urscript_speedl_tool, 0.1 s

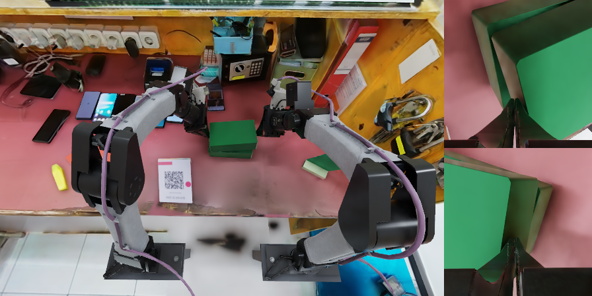R 131 588 364, -46 74 48, 89 41 22, 0. L -47 601 363, 48 86 18, 87 -46 -17, 0. Camera 694, 1 89 45, 100 -1 0

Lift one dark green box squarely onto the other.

speedl(in_tool([-0.004, -0.003, 0.003, 0.00, 0.00, 0.00]), a=5) # right
rq_move(255) # right
speedl(in_tool([-0.002, 0.006, 0.006, -0.03, -0.01, -0.01]), a=5) # left
rq_move(255) # left
